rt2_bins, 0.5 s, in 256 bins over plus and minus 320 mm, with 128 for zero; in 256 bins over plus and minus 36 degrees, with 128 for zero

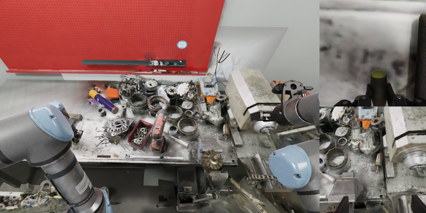R 375 -412 441, 51 -1 -86, 1 -100 1, 87. L 483 521 18, 0 1 -100, -8 100 1, 25. Camera -52 -24 959, 67 3 -74, 5 -100 1

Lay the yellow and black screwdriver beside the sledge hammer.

0 128 128 128 128 128 128 1 127 128 137 127 129 128 254
